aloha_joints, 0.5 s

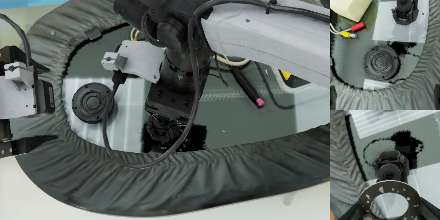R joints 48 116 96 -64 -12 -21, 250 15 86, -9 21 -97, 93 -34 -16, 54. L joints -2 73 48 -45 37 82, 258 199 121, 25 -61 -75, -96 -7 -27, 97. Camera -2 0 700, 37 4 -93, -7 -100 -7
[-0.040, 1.274, 0.835, -0.779, 0.644, 1.434, 0.99, 0.832, 2.018, 1.670, -1.125, -0.208, -0.363, 0.55]

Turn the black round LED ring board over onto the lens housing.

[-0.097, 1.202, 0.667, -0.445, 0.910, 1.416, 1.00, 0.696, 1.786, 1.315, -0.728, -0.634, -0.315, 0.51]
